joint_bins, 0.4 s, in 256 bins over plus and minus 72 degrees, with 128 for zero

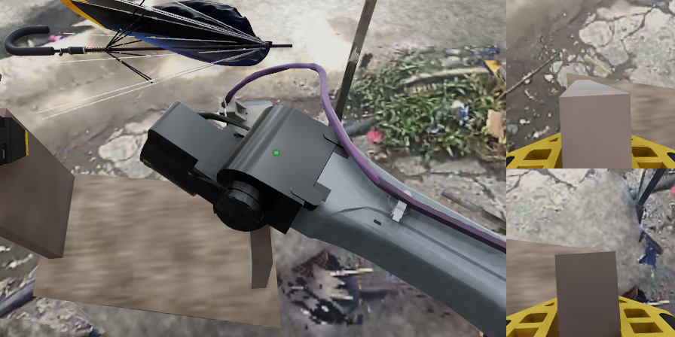R joints 61 110 120 -81 33 52, 278 7 263, 61 -3 -80, 4 -100 7, 26. L joints 13 81 91 -70 9 7, 326 358 277, 52 -4 -86, 4 -100 7, 26. Camera 3 -1 704, 55 2 -83, 1 -100 -2

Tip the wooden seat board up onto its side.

130 119 119 142 144 119 43 127 120 123 142 129 122 44
